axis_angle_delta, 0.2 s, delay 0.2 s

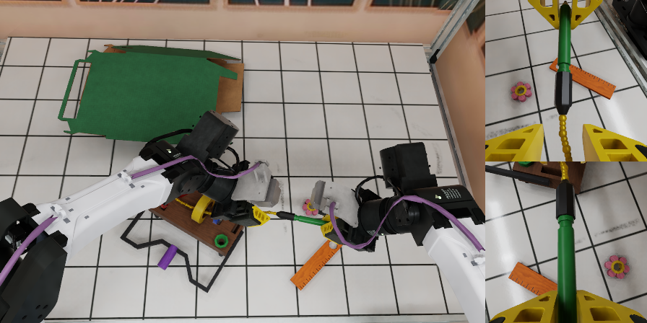R 222 -198 148, 16 53 -83, 96 -29 1, 11. L 254 -87 142, -22 -79 -57, -96 28 0, 28. Camera 1 -4 859, 44 -5 -90, -3 -100 5

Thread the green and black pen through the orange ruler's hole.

right gripper: 0.0
left position: 0.1 -0.2 0.7; rotation: -0.73 -0.69 0.01 2.2; gripper: 2.8
